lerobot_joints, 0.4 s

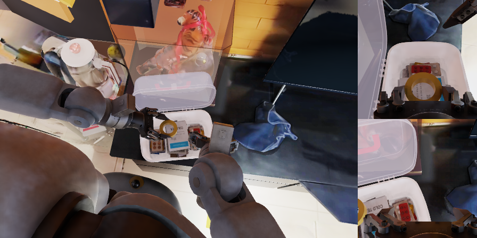R joints -109 33 34 136 70 -31 40, 296 -292 203, 56 2 -83, 3 -100 0, 94. L joints 11 -59 68 -110 -58 33 -18, 301 -148 150, 21 -63 -74, -95 -32 0, 60. Camera 60 -241 908, 35 8 -93, 23 -97 0
{"right_j1.pos": -109.2, "right_j2.pos": 33.1, "right_j3.pos": 34.2, "right_j4.pos": 136.2, "right_j5.pos": 70.3, "right_j6.pos": -31.1, "right_j7.pos": 39.8, "right_grip.pos": 91, "left_j1.pos": 11.3, "left_j2.pos": -58.7, "left_j3.pos": 67.9, "left_j4.pos": -109.8, "left_j5.pos": -58.5, "left_j6.pos": 33.2, "left_j7.pos": -18.4, "left_grip.pos": 58}

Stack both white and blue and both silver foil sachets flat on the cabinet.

{"right_j1.pos": -109.6, "right_j2.pos": 27.7, "right_j3.pos": 32.6, "right_j4.pos": 136.1, "right_j5.pos": 73.6, "right_j6.pos": -26.2, "right_j7.pos": 41.8, "right_grip.pos": 92, "left_j1.pos": 7.5, "left_j2.pos": -50.4, "left_j3.pos": 74.0, "left_j4.pos": -116.4, "left_j5.pos": -58.3, "left_j6.pos": 28.4, "left_j7.pos": -18.3, "left_grip.pos": 51}
